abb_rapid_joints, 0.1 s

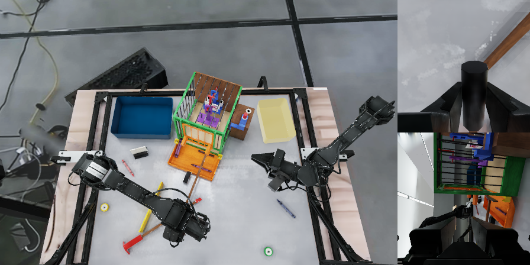R joints 40 45 13 18 64 -82, -11 -190 191, 43 89 -15, 1 -17 -98, 26. L joints -28 128 108 -72 -8 83, -181 70 65, 13 -6 -99, 37 93 0, 20. Camera -277 -1 1026, 40 1 -92, -1 -100 -1
T_ROB_R: MoveAbsJ [40.4,45.0,13.3,17.7,64.3,-81.5], vmax, fine, tool0;
T_ROB_R: g_MoveTo 25.8;
T_ROB_L: MoveAbsJ [-28.4,127.5,108.2,-71.6,-8.1,83.4], vmax, fine, tool0;
T_ROB_L: g_MoveTo 19.8;

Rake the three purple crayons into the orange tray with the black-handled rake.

T_ROB_R: g_MoveTo 26.3;
T_ROB_L: MoveAbsJ [-28.3,127.6,108.5,-71.5,-8.1,83.4], vmax, fine, tool0;
T_ROB_L: g_MoveTo 0.0;
